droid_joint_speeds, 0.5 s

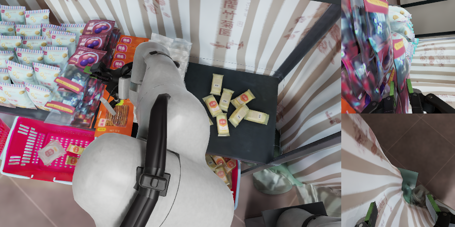R joints -8 -52 -25 -153 -8 128 -27, 346 -506 813, 46 1 -89, 4 -100 1, 88. L joints 118 -42 -138 -120 70 126 124, 611 297 553, 47 85 -24, 11 21 97, 24. Camera 154 87 1320, 33 -5 -94, -15 -99 0

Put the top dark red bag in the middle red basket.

[0.00, 0.00, 0.00, 0.00, 0.00, 0.00, 0.00, 0.00, -0.09, 0.13, 0.04, -0.04, -0.03, -0.08, 0.09, 1.00]
